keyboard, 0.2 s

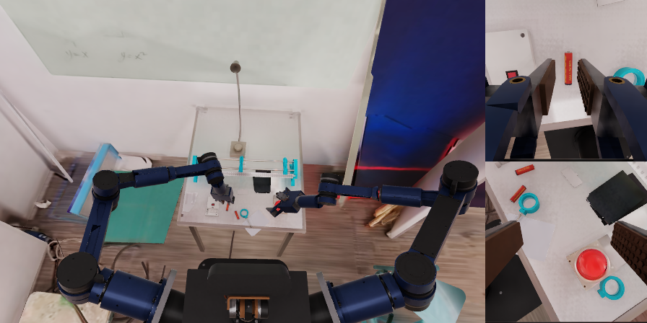R 145 1211 489, -47 82 32, 56 0 83, 75. L -61 1280 517, 8 99 12, 98 -6 -18, 21. Camera 1334, 1 87 50, 100 -1 0

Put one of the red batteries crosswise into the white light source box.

L> a2 f4 s3 x1
